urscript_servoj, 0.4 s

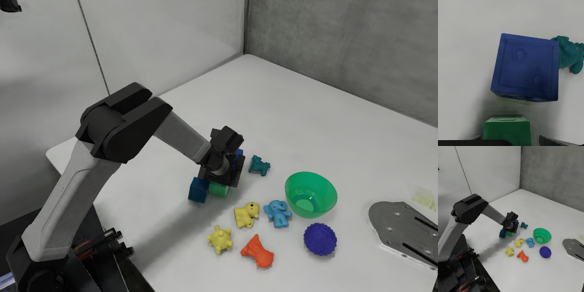R joints -3 138 81 -1 -16 -23, 497 5 43, 53 25 -81, 41 -91 -1, 74. Camera 93 -361 718, 53 50 -69, 68 -73 0
servoj([-0.0526, 2.4019, 1.4149, -0.0149, -0.2809, -0.3930])
rq_move(0)

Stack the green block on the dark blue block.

servoj([-0.0418, 2.4258, 1.4361, -0.0171, -0.2821, -0.3998])
rq_move(45)
